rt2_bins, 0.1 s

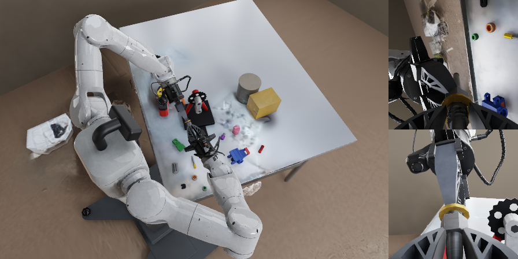R 324 27 219, 14 99 1, 99 -14 4, 14. L 328 71 241, -10 -86 -50, 29 45 -84, 29. Camera -6 -449 1199, 30 41 -86, 81 -59 0

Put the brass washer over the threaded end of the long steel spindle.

0 128 128 128 128 128 128 255 128 128 128 128 128 128 255
